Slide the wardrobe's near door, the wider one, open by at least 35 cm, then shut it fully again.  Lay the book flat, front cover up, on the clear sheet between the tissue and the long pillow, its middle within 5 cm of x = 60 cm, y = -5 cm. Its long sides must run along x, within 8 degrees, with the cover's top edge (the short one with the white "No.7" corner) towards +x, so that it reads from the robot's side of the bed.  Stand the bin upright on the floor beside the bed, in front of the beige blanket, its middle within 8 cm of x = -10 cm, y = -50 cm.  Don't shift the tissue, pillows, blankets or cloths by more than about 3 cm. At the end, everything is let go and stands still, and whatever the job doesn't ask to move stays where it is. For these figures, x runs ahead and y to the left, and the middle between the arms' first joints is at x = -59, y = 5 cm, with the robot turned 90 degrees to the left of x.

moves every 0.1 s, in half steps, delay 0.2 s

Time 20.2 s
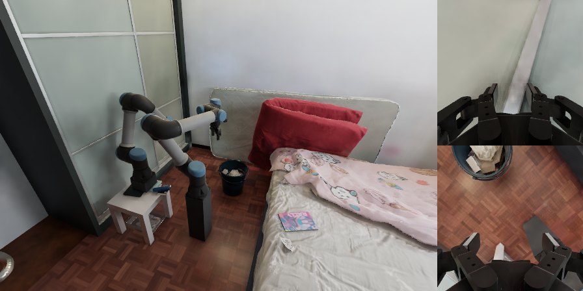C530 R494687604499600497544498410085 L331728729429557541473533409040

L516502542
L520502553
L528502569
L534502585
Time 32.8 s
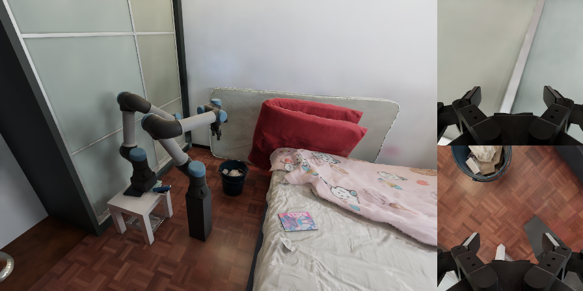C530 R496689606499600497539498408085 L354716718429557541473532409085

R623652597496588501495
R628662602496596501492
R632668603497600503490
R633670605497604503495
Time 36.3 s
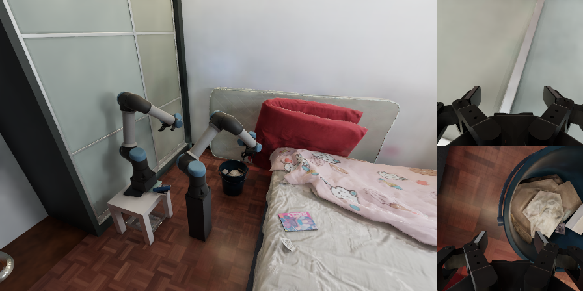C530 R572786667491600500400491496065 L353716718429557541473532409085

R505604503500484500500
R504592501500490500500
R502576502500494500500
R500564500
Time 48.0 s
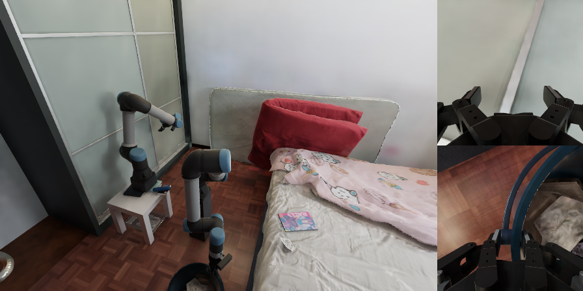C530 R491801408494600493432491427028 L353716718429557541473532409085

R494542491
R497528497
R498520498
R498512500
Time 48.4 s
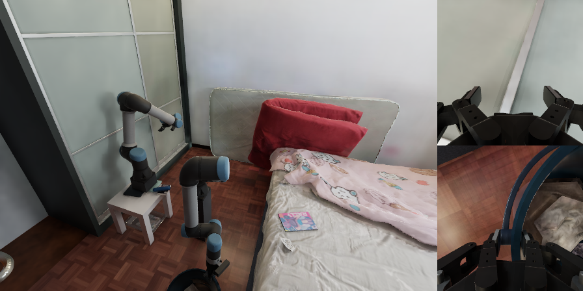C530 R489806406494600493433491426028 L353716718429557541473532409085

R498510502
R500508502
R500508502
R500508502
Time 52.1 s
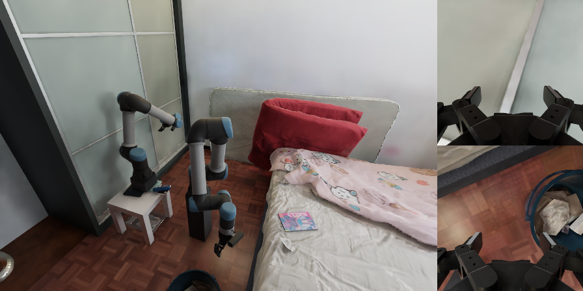C530 R511755418495600494431492428083 L353716718429557541473532409085

R690460631502522498500
R695476634501522496500
R695486636501524496500
R697492638501524496500
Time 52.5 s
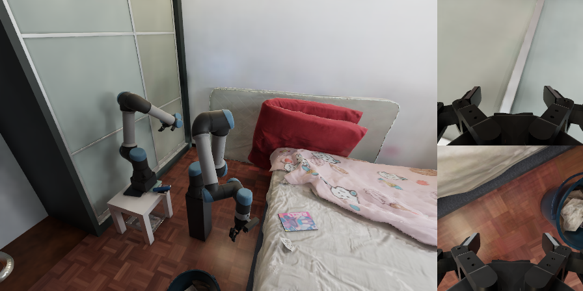C530 R533748433495600496425494434085 L353716718429557541473532409085

R697496638503524495500
R697498638503524495500
R697500638503524497500
R696500640503524497500
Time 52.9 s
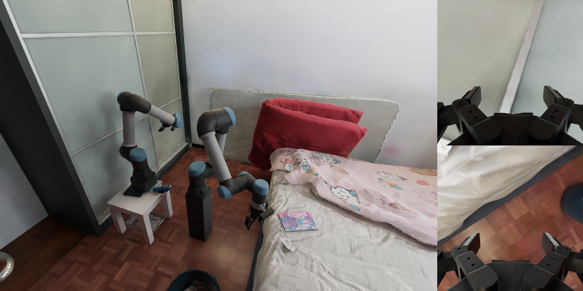C530 R556747449497600497419496442085 L353716718429557541473532409085

R696500640503524497500
R696502640503524497500
R696502640503524495500
R681502629503522495500
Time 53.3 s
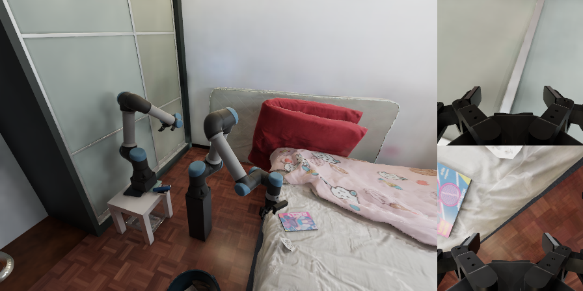C530 R580747465498600498413497451085 L353716718429557541473532409085

R669502620503520497500
R638502600502516498500
R611502581502514498500
R574502555502508500500
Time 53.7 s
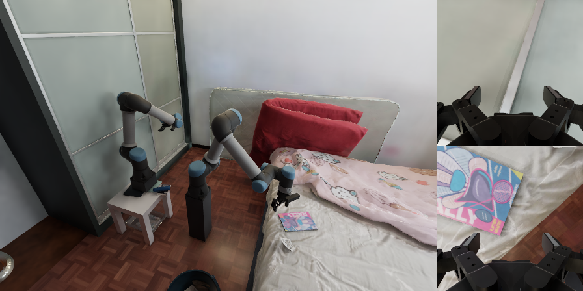C530 R601747480500600500409499459085 L353716718429557541473532409085

R545502535
R525502521
R513502511
R506502507
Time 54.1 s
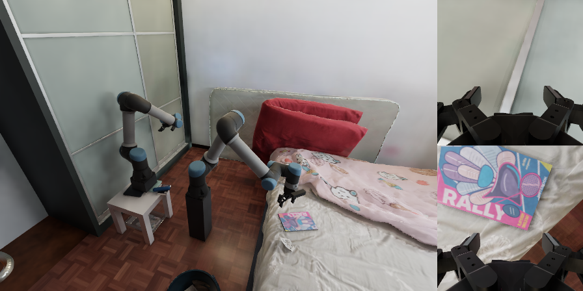C530 R610747486500600500408500462085 L353716718429557541473532409085

R503500503
hold
hold
hold
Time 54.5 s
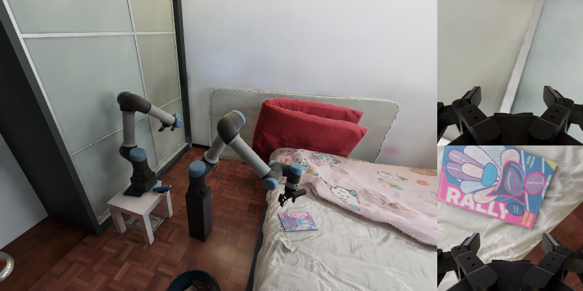C530 R611747487500600500407500462085 L353716718429557541473532409085

hold
R494512499
R490524502
R480554504
R473578508
R469598509
R467610509
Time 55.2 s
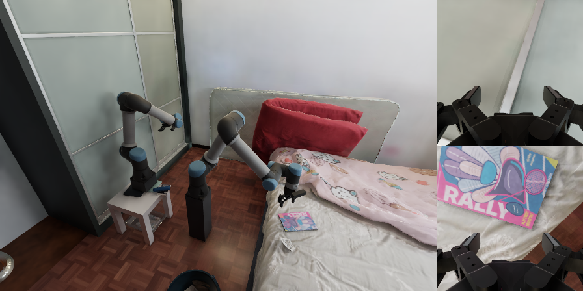C530 R610750487500600500408500462085 L353716718429557541473532409085

R473600506
R480588504
R486570501
R492556500
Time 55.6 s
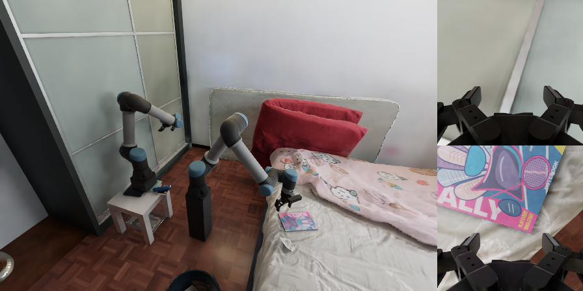C530 R606763489500600500408500462085 L353716718429557541473532409085

R494542499
R495532497
R495520497
R497514497
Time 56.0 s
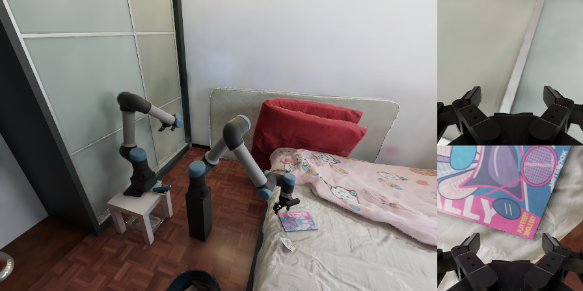C530 R606769489500600500408500462085 L353716718429557541473532409085

R497508497
R497506497
R497504497
R497502497
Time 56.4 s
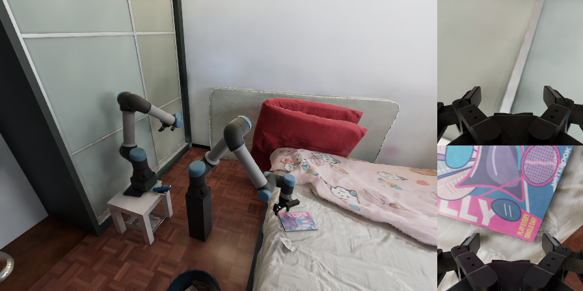C530 R606770489500600500408500462085 L353716718429557541473532409085

hold
hold
hold
hold
hold
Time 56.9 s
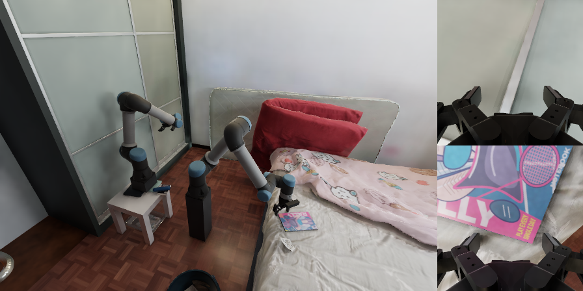C530 R605770488500600501408500462085 L353716718429557541473532409085

hold
R504500499
R507500496
R512500491
R519498485
R532498476
R540498468498502500500
R556498457498506500500
R568498448500510500500
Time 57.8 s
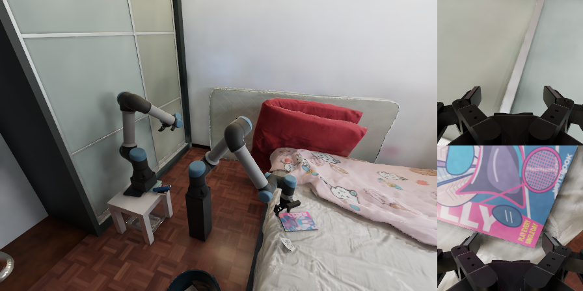C530 R608771486500600501408500462085 L353716718429557541473532409085

R577498441500512498500
R582498438500514498500
R584498436500516498500
R585498433500516500500
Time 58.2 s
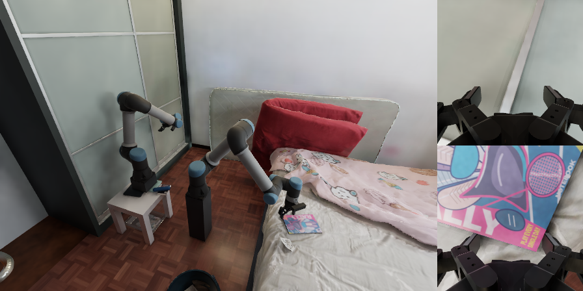C530 R616771480500600500406500465085 L353716718429557541473532409085

R585498431500518500500
R585498431500518500500
R584498430500520500500
R583498430500520500500
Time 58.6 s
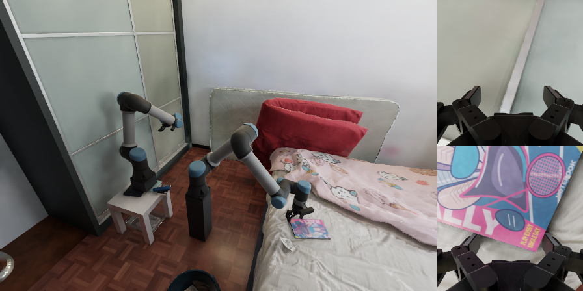C530 R626771473500600500404500472085 L353716718429557541473532409085

R583498430500522500500
R582498428500522500500
R582498428500522500500
R580498426500524500500
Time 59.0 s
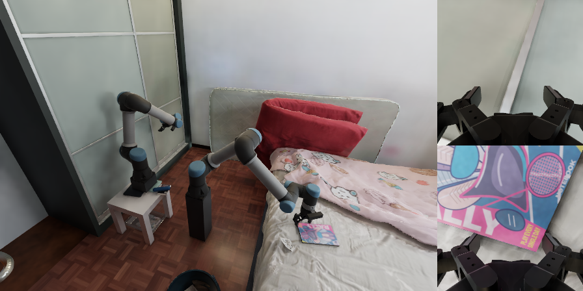C530 R635771464500600500402500480085 L353716718429557541473532409085

R580498426500524500500
R580498426500526500500
R577498425500526500500
R577498425500526500500
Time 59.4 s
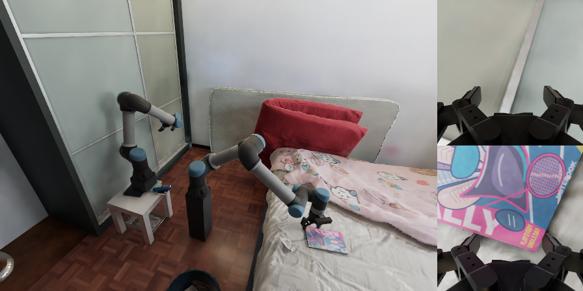C530 R645771456500600500401500489085 L353716718429557541473532409085

R570498431500524500500
R565498436500522500500
R552498447500520500500
R542498458500516500500
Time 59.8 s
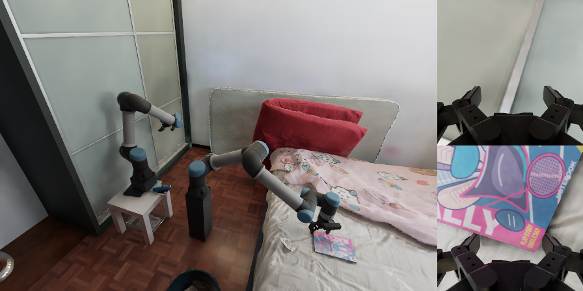C530 R654771447500600500400500500085 L353716718429557541473532409085

R528498471500512500500
R516500482500506500500
R510500490
R505500495
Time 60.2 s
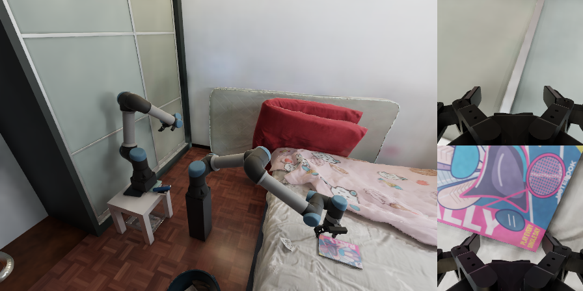C530 R658770442500600500400500506085 L353716718429557541473532409085

R503498497
hold
hold
hold
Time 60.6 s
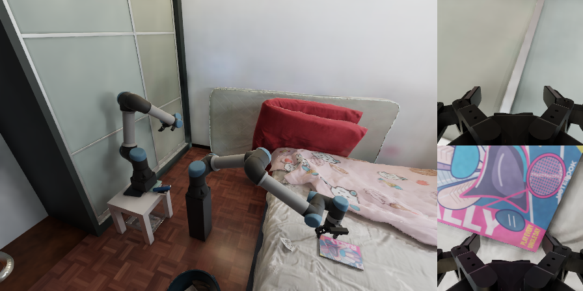C530 R659771442500600500400500506085 L353716718429557541473532409085

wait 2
R499498504
R500494508
R501476520
R501456533
R503416542
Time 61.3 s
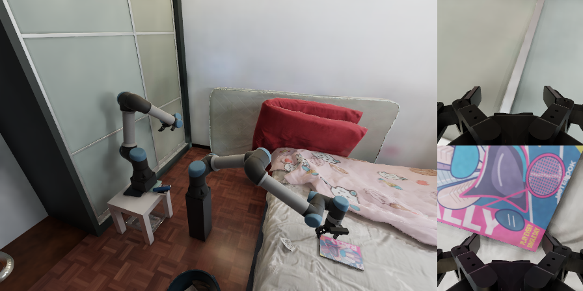C530 R659770442500600500400500507085 L353716718429557541473532409085

R505384550
R505370550
R504368546
R503386540
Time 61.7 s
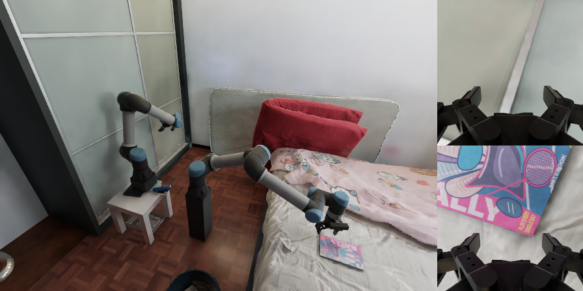C530 R659761446499600500400499507085 L353716718429557541473532409085

R503404532
R503430524
R504452518
R503468512
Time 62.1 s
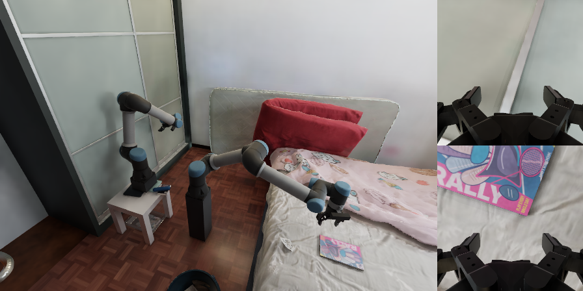C530 R659749450499600501400499507085 L353716718429557541473532409085

R504478509
R503484505
R503492503
hold
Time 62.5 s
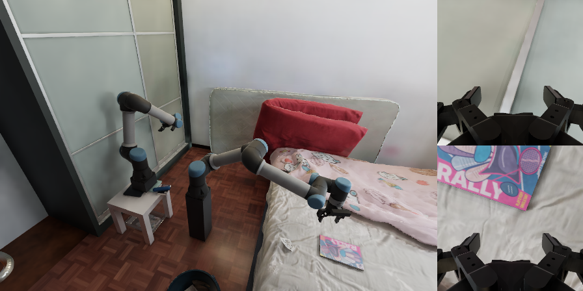C530 R659746451499600500400499507085 L353716718429557541473532409085

hold
R500504498
R500504498
R500504498
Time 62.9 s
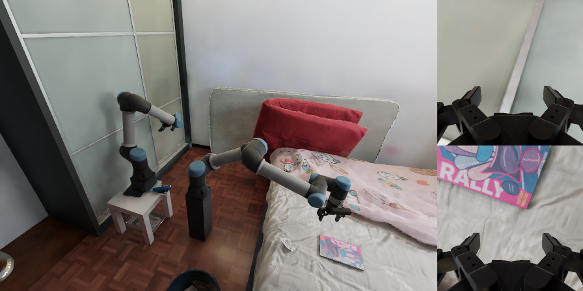C530 R660745452500600500400500506085 L353716718429557541473532409085

R500504498
R500504498
R498504498
R498504498
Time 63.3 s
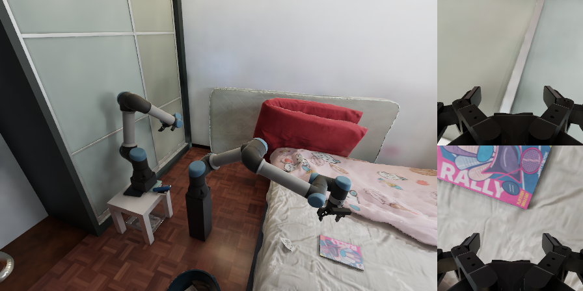C530 R660745452500600500400500506085 L353716718429557541473532409085

R498504498
R498504500
R498504500
R498504500
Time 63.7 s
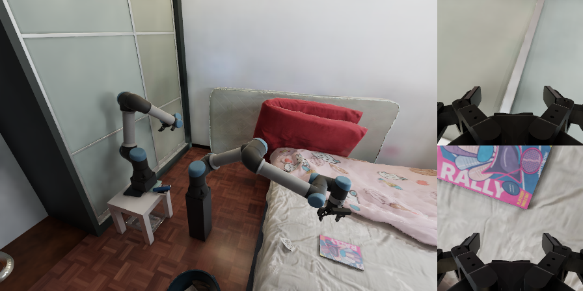C530 R660745452500600500400500506085 L353716718429557541473532409085

hold
hold
hold
hold
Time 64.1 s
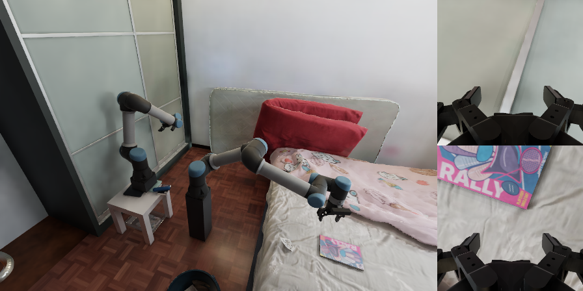C530 R660745452500600500400500506085 L353716718429557541473532409085

hold
hold
hold
hold
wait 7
done
